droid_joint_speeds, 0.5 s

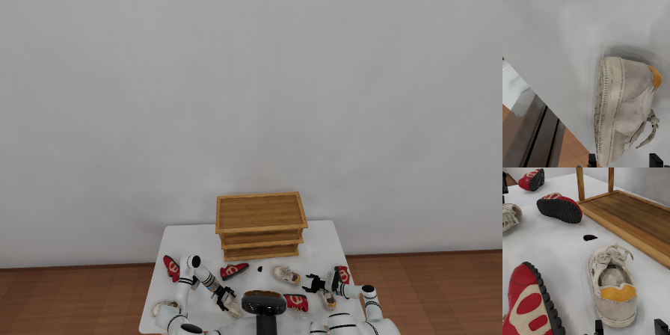R joints 1 89 -101 -47 117 68 -113, 286 -278 55, 40 68 -62, 86 -50 0, 61. L joints -27 -105 90 75 -64 -107 -78, 208 145 100, -33 -46 -82, 86 -51 -5, 62. Camera -85 46 1366, 70 -4 -72, -6 -100 -1

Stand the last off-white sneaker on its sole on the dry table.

[0.00, 0.00, 0.00, 0.00, 0.00, 0.00, 0.00, 0.01, 0.05, -0.08, 0.10, 0.00, 0.07, 0.09, 0.05, 0.00]
